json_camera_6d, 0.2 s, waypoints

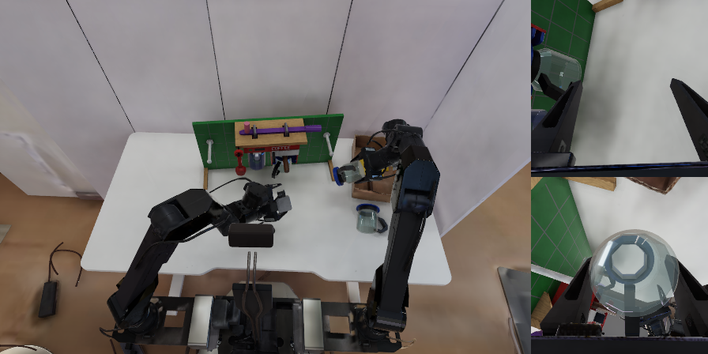R 297 -18 1032, -45 32 83, 14 95 -29, 68. L 52 70 1024, 64 -21 74, 25 97 6, 86. Camera 992, 0 -57 -82
{"right": {"position": [0.297, -0.018, 1.032], "rotation": [0.880, 0.017, 0.474, 0.136, 0.948, -0.287], "gripper": 0.068}, "left": {"position": [0.052, 0.070, 1.024], "rotation": [0.727, -0.143, -0.672, 0.248, 0.967, 0.063], "gripper": 0.086}}

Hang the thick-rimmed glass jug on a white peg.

{"right": {"position": [0.231, 0.011, 1.047], "rotation": [0.810, 0.216, 0.545, 0.068, 0.888, -0.454], "gripper": 0.027}, "left": {"position": [0.053, 0.070, 1.023], "rotation": [0.728, -0.128, -0.673, 0.237, 0.969, 0.071], "gripper": 0.086}}
